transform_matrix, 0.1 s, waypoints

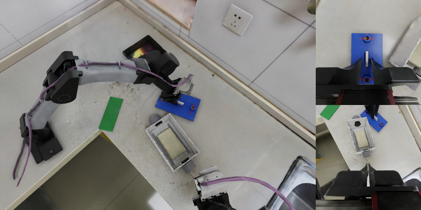R 371 -210 184, 33 70 -64, 94 -33 12, 2. L 545 76 35, 37 -68 -64, -87 -50 2, 31. Camera 284 -114 725, 24 30 -92, 79 -61 0
right matrix: 0.127 0.935 0.330 0.371 0.635 -0.332 0.697 -0.210 0.762 0.121 -0.636 0.184; gripper: 0.002
left matrix: 0.332 -0.866 0.373 0.545 -0.543 -0.499 -0.675 0.076 0.771 0.022 -0.636 0.035; gripper: 0.031

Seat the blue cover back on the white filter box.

right matrix: 0.124 0.937 0.328 0.370 0.636 -0.329 0.698 -0.210 0.761 0.122 -0.637 0.184; gripper: 0.000
left matrix: 0.307 -0.874 0.377 0.547 -0.562 -0.486 -0.669 0.068 0.768 -0.007 -0.640 0.038; gripper: 0.030
